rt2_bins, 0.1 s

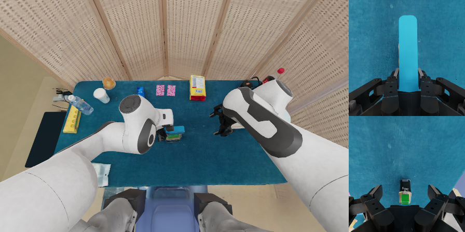R 438 -214 207, -7 40 -91, -99 -16 1, 83. L 403 27 178, 2 -26 -97, -99 -13 1, 29. Camera 218 -21 853, 37 1 -93, 4 -100 1

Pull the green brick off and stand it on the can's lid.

0 128 128 128 128 128 128 7 128 128 128 128 128 128 255
